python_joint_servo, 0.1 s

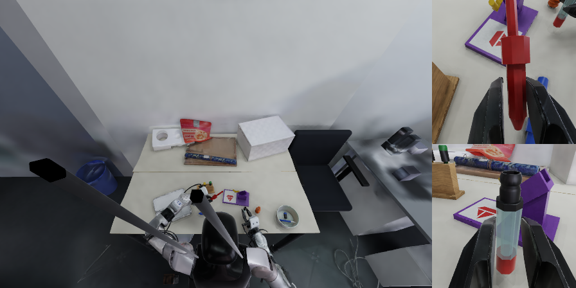R joints 10 -33 17 -4 27 -29 6, 258 -146 62, 93 36 0, 36 -93 1, 17. L joints -55 64 -43 -8 -58 31 -33, 302 48 108, 25 -80 -55, -93 -37 10, 14. Camera -77 16 1019, 66 0 -75, 1 -100 0
right.servo_j([0.175, -0.571, 0.301, -0.070, 0.474, -0.504, 0.106])
right.gripper.move(0.017)
left.servo_j([-0.957, 1.111, -0.753, -0.136, -1.014, 0.545, -0.567])
left.gripper.move(0.014)

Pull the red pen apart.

right.servo_j([0.184, -0.569, 0.296, -0.052, 0.490, -0.525, 0.121])
right.gripper.move(0.000)
left.gripper.move(0.000)
